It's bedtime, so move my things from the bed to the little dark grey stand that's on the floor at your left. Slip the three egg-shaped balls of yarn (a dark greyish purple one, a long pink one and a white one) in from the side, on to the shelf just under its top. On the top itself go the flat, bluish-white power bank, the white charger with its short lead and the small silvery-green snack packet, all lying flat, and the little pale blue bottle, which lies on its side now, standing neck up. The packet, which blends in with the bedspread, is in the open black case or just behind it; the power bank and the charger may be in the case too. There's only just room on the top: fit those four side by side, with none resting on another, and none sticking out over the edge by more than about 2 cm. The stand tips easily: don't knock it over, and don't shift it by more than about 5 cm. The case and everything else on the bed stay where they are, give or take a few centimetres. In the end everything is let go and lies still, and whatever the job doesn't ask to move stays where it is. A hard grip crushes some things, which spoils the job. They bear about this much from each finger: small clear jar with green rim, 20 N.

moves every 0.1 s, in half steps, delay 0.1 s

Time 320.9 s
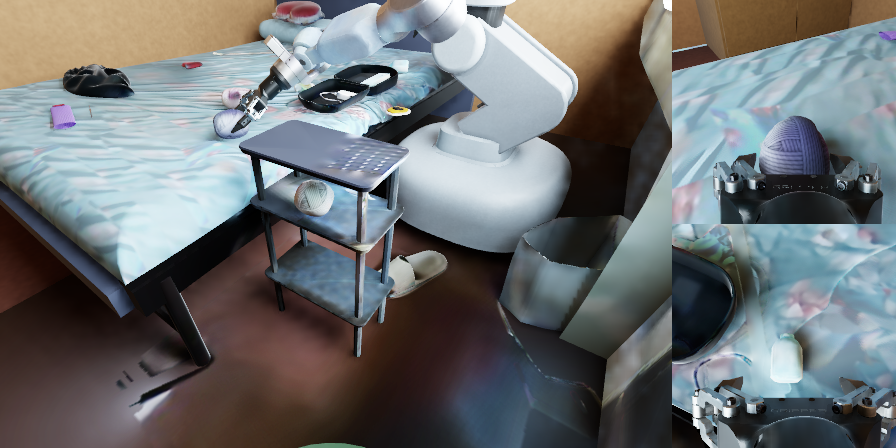C538 R579566658461592508519499598103e674434650 L425590471424557468462502593079e548519437

L500500500500500500484
L500500500500500500484
L500500500500500500484
L500500500500500500484
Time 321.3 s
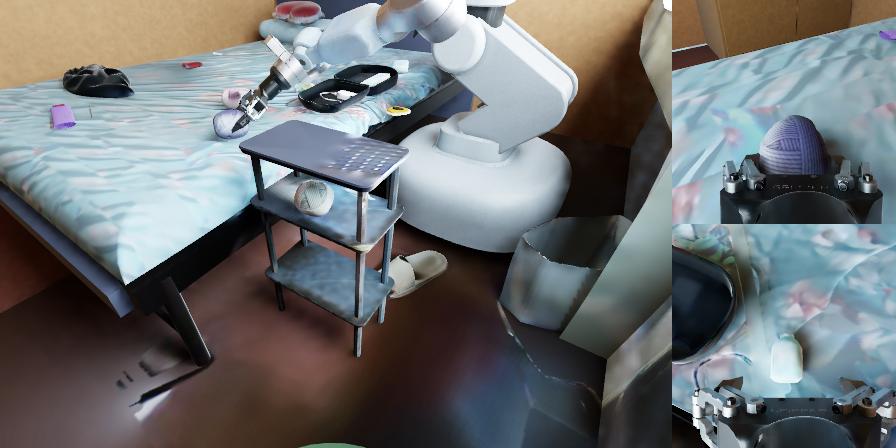C538 R579566658461592508519499598103e674434650 L425590471424557468462502593068e548519437

L500500500500500500492
L500500500500500500492
L500482500500500500492
L500466500
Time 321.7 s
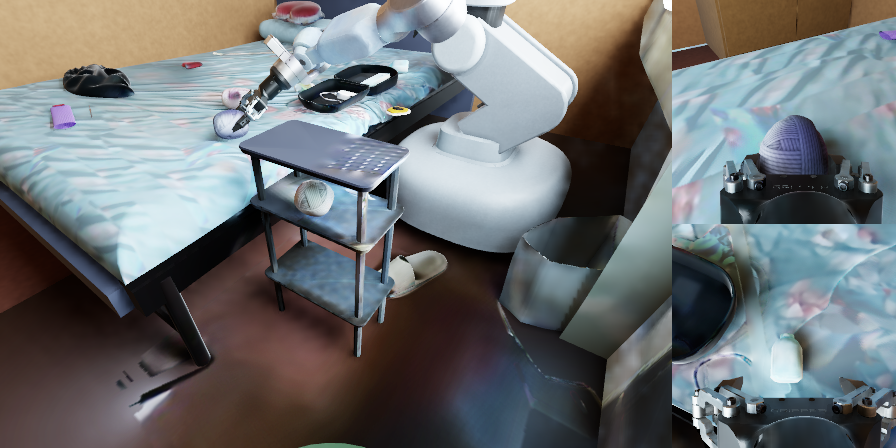C538 R579566658461592508519499598103e674434650 L425589471424557468462502593068e548519436

L498430501
L498406501
L508394497
L520396494
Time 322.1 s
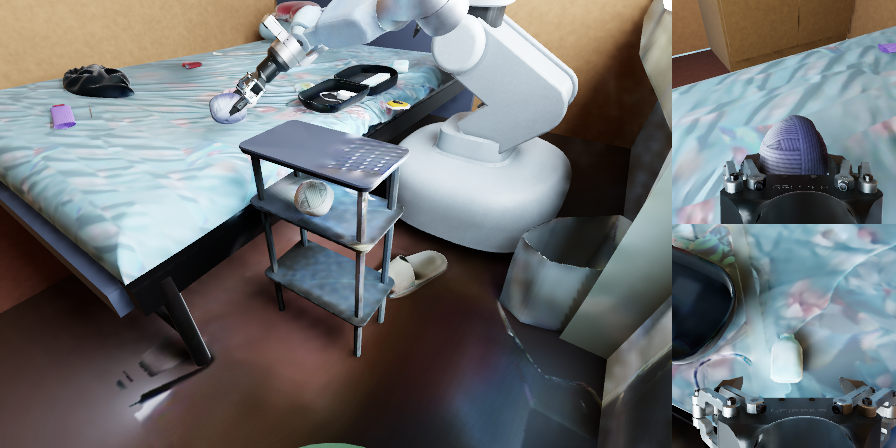C538 R579566658461592508519499598103e674434650 L426576470425557467462503592068e548515432

L539408483
L549412476
L542438481
L530456487
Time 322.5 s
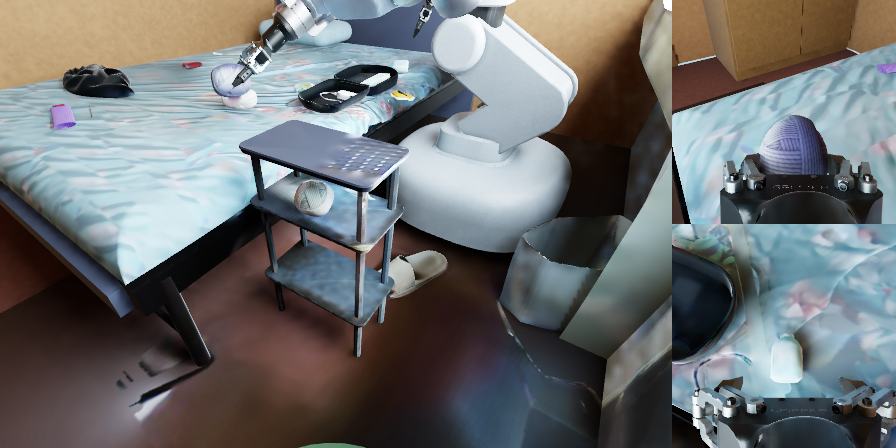C538 R579566658461592508519499598103e674434650 L433559466425557467462502592068e552507424

L515478494e520498494
L506490498e511506502
hold
hold
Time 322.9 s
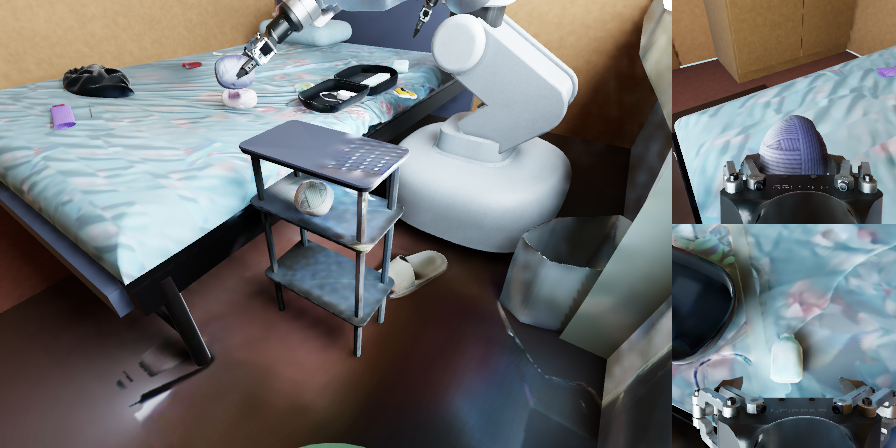C538 R579566658461592508519499598103e674434650 L436555465424557468462502593068e556505422

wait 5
L528522498504498495490e523506501
L602574493511490485490e579516502
L695622480520482472490e652516505
L759628461523472463490e704496511
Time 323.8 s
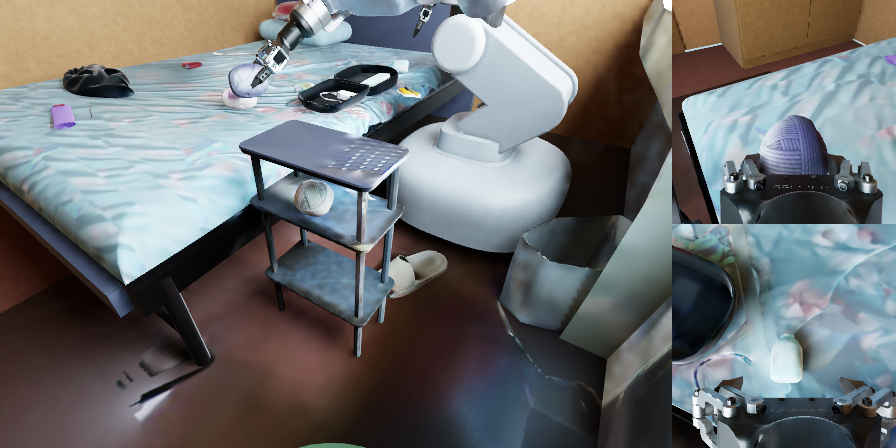C538 R579566658461592508519499598103e674434650 L450564464430564468458500591068e567507422

L769592444520464465490e715466520
L731548441514464474490e685446526
L652518456508476483490e621450521
L561500480503490493490e550474509
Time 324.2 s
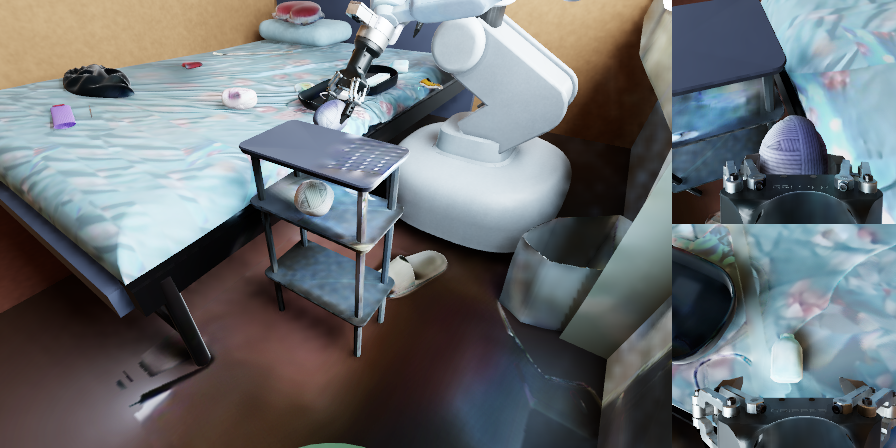C538 R579566658461592508519499598103e674434650 L497582453453581463439500579068e603502426

L512496497
hold
hold
hold
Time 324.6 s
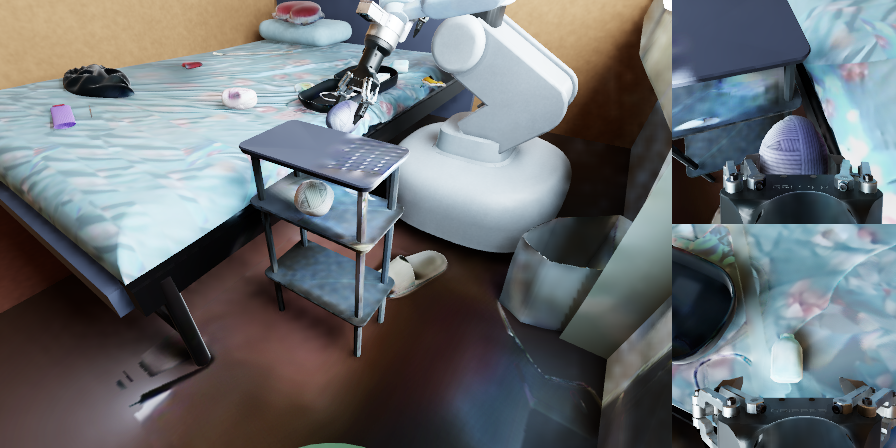C538 R579566658461592508519499598103e674434650 L502581452456582463437501577068e609499427

L509504489495496503490
L517506476490492507490
L537518462487486509490
L545520449485482513490
L555524445482482512490
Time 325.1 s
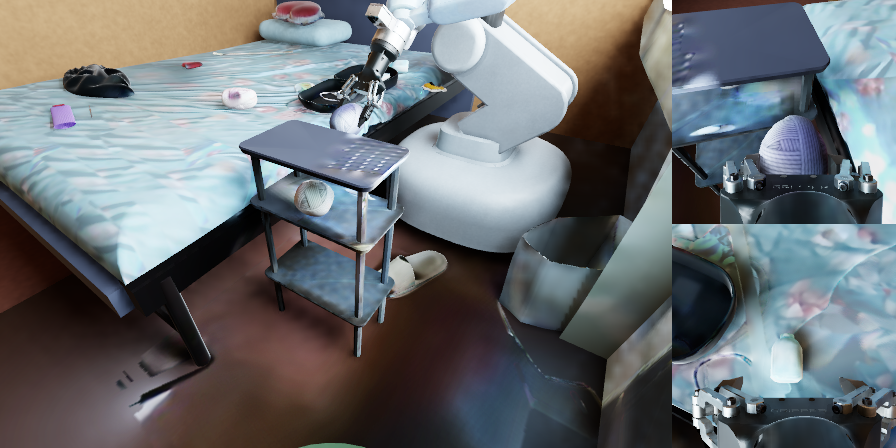C538 R579566658461592508519499598103e674434650 L505581445452574453431502572068e613499429

L554524444480482514490e522492511
L553526447482480512490e512496507
L552524445482482512490
L540522441482482512490
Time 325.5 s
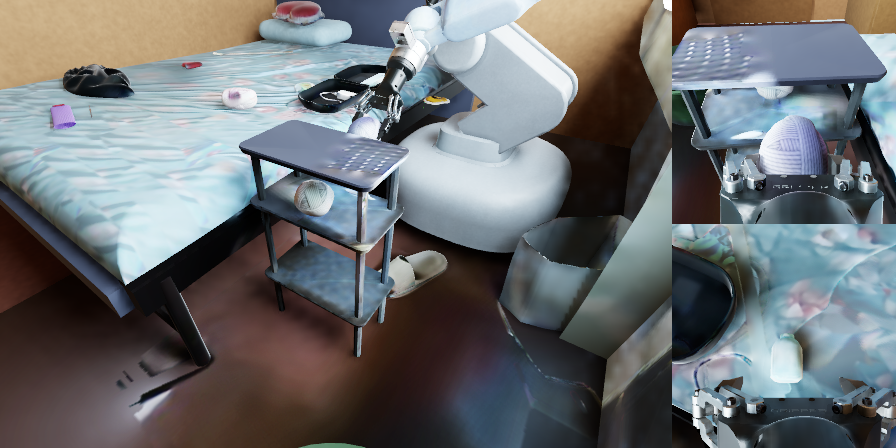C538 R579566658461592508519499598103e674434650 L514584433452561437421502562068e618498433

L531522435484484511490
L507518432487486509490e489512498
L493514427490490507490e478510489
L473508429493494505490
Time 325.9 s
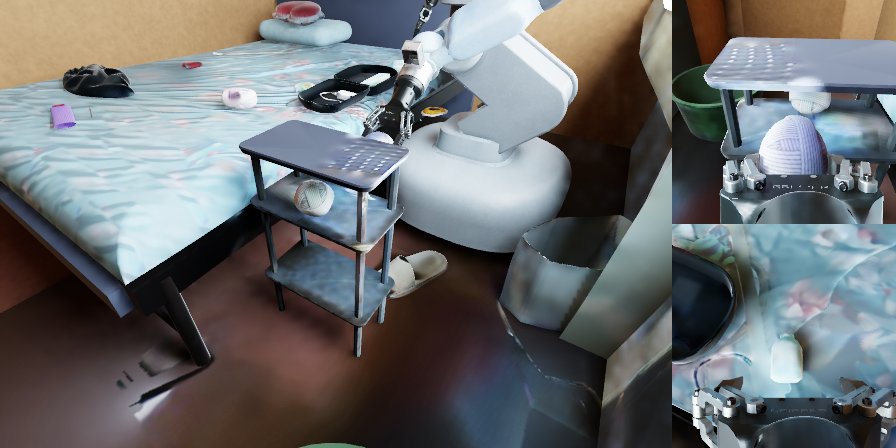C538 R579566658461592508519499598103e674434650 L518587420455551426415501553068e619500435

L471508430494494502490
L464506433494496502490
L467508438496496501490
L479504459
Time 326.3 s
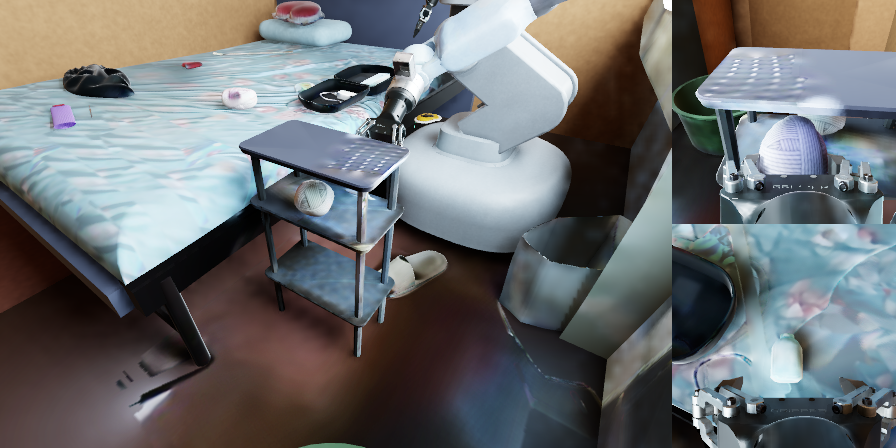C538 R579566658461592508519499598103e674434650 L513589407457547423413502550068e614501432

L482506466
L483510468
L482508464
L486506473
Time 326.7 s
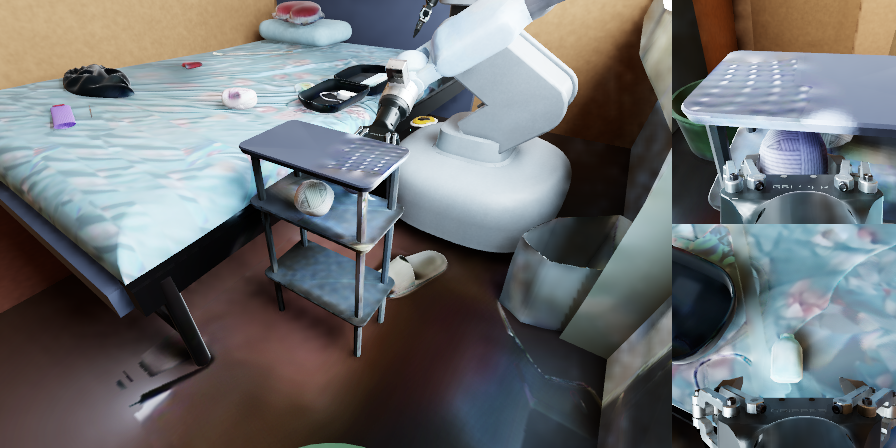C538 R579566658461592508519499598103e674434650 L509590400457547423413502549068e611502430

L490506482
L491508487
L493510490
L495510489
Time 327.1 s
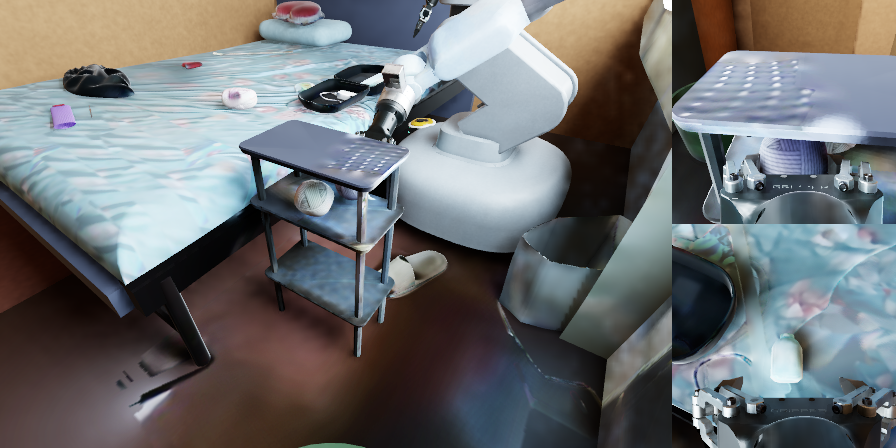C538 R579566658461592508519499598103e674434650 L507591397457547422413502549068e610502430

L495510489
L493510490e498510508
L494510492e498512508
L497508492
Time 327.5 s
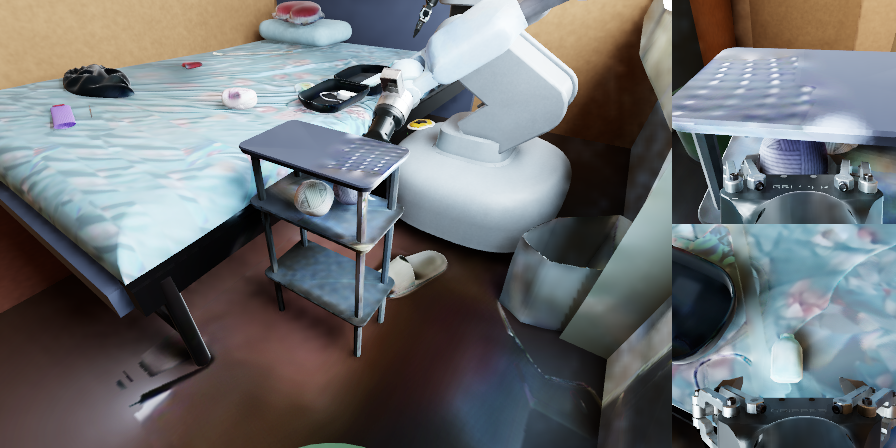C538 R579566658461592508519499598103e674434650 L506593395457547423413502549068e609503430

L499504496
hold
hold
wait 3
L502502499500500500518
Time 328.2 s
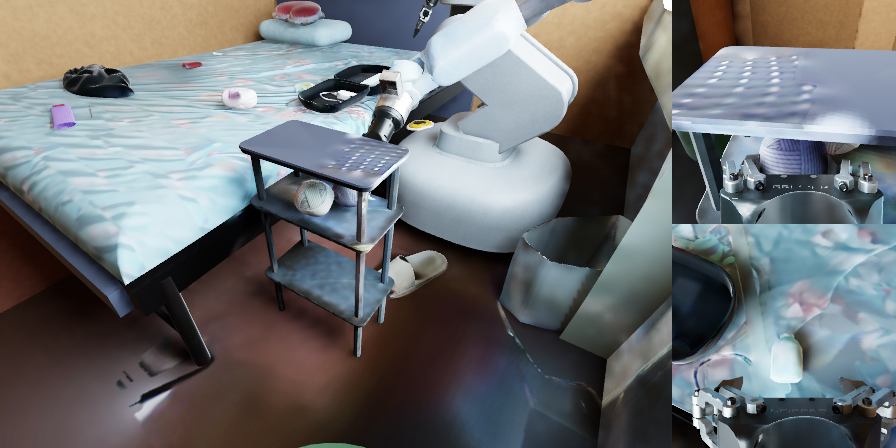C538 R579566658461592508519499598103e674434650 L506593394457546422413502549068e609504431

L502502499500500500518
L500502500500500500514
L498500501501500502505
hold
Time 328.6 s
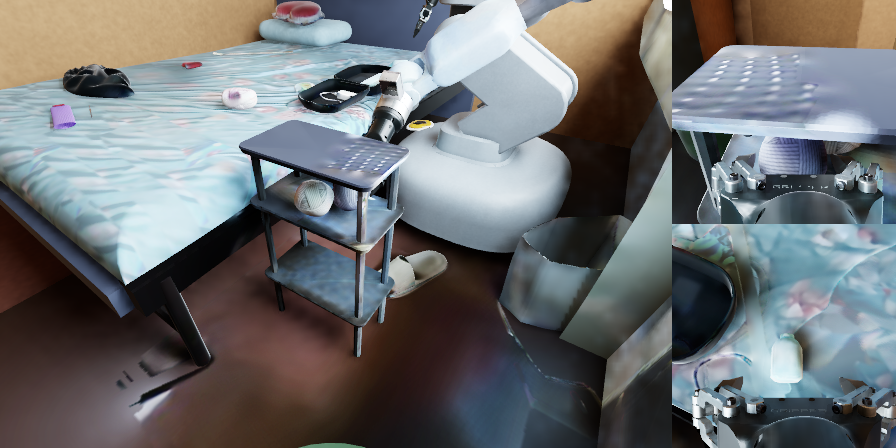C538 R579566658461592508519499598103e674434650 L506594394457546422413502549084e609504431

hold
hold
L510496515
L519492531
L529490553
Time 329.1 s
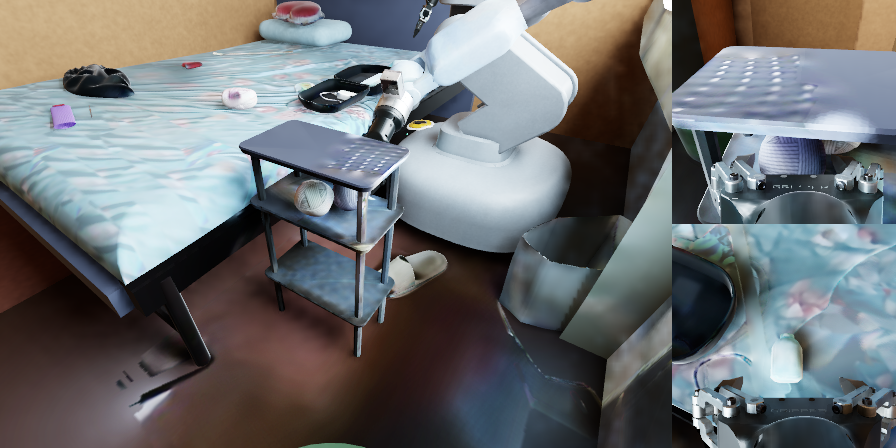C538 R579566658461592508519499598103e674434650 L507593396457546422413501549084e610504431

L532486565
L536486570
L535486568504502499500
L529480567509506496519
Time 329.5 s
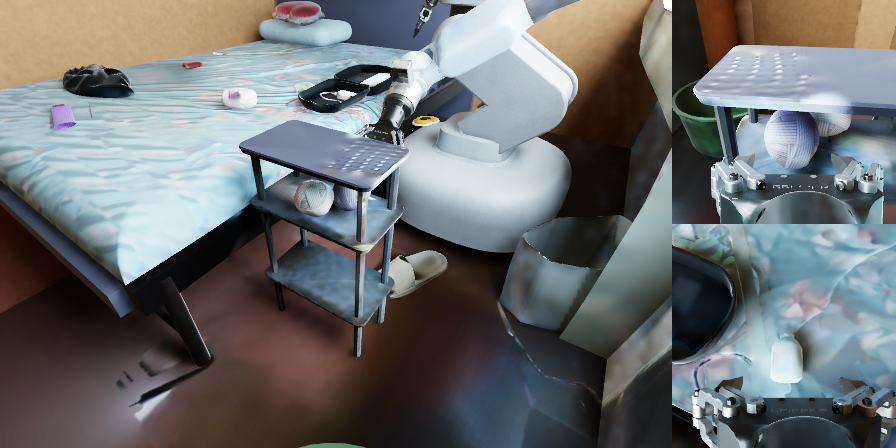C538 R579566658461592508519499598103e674434650 L514590407457546422413501549084e615503434

L525472568513510494519
L498446564515518490514
L478424564519522485500
L457402558520526486500e476408429
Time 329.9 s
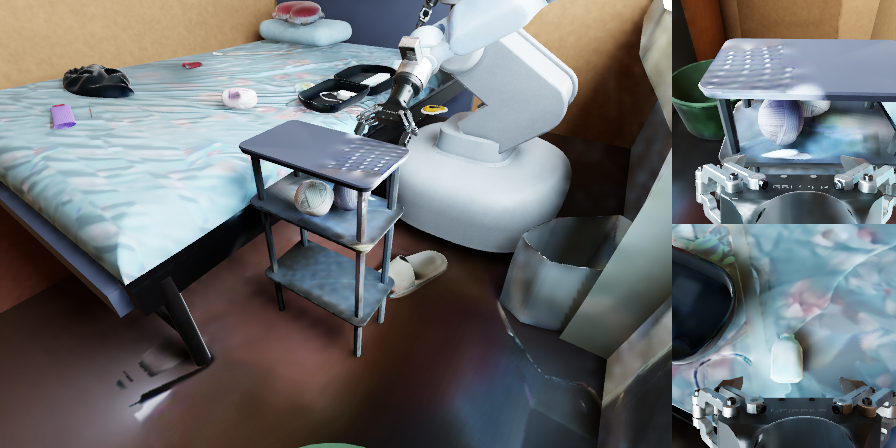C538 R579566658461592508519499598103e674434650 L517584421455557431418503557103e619495431

L455398558521528488500e474404433
L463418545515524490500
L471438532511516495500
L484468516506508498500
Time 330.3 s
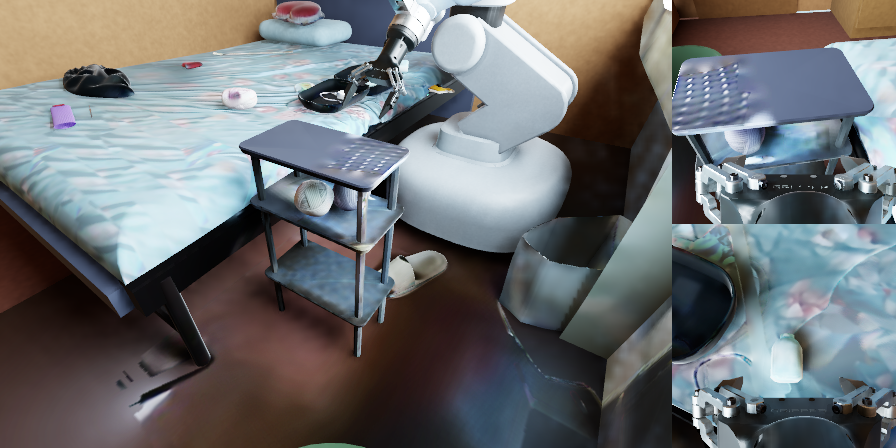C538 R579566658461592508519499598103e674434650 L510568431451569447428501569103e615480421

L491484504
hold
hold
hold
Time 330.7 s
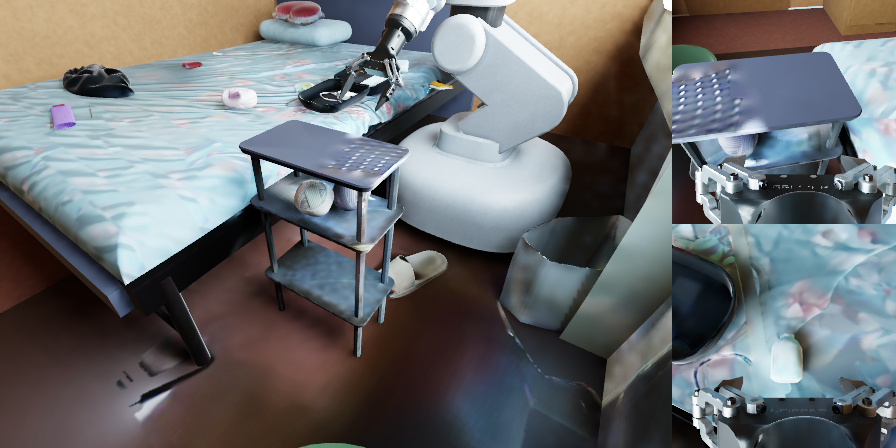C538 R579566658461592508519499598103e674434650 L508565432450570450430501571103e615477420

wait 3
L495504506e496508501
L478514520501508502500e489526502
L455530543502516503500e483548507
L433544565505522504500e469572512
L411552590506528505500e456592518
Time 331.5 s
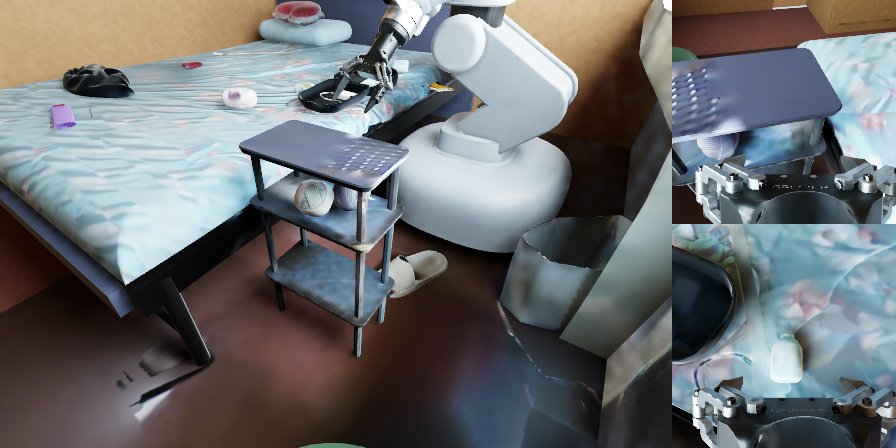C538 R579566658461592508519499598103e674434650 L502569439445570455436499577103e612484421

L394552611507534507500e445604526
L383552636507538507500e431610533
L374544652504542509500e416612540
L368534668502546511500e405606548
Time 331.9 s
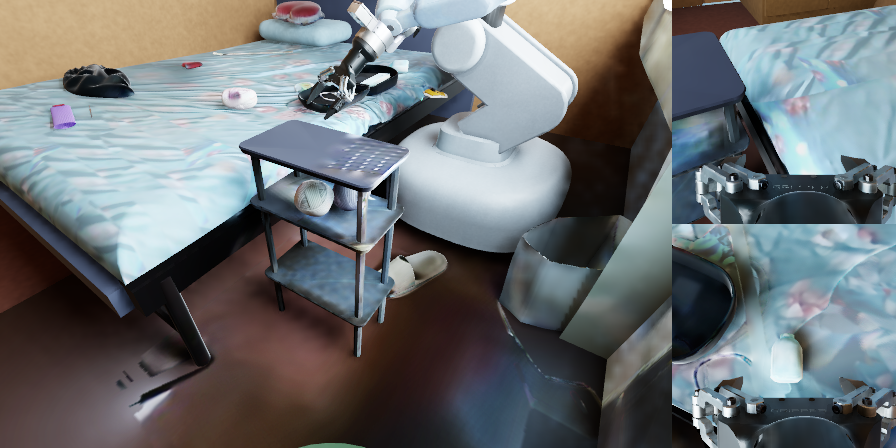C538 R579566658461592508519499598103e674434650 L480578464432568474458493590103e600503426

L371524673501546512500e398596556
L375508675498546511500e391586560
L384498670495544511500e388572563
L388484659493540512500e389558561
